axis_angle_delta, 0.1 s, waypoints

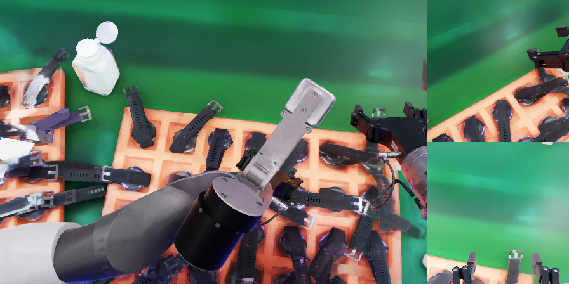R 461 -236 153, 80 10 -59, 13 -99 2, 71. L 368 -74 130, 53 -32 -78, -52 -85 0, 46. Camera 155 7 769, 36 2 -93, 8 -100 0

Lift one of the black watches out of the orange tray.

left position: -0.6 -1.0 -0.6; rotation: -0.17 -0.77 0.61 0.8; gripper: 4.5
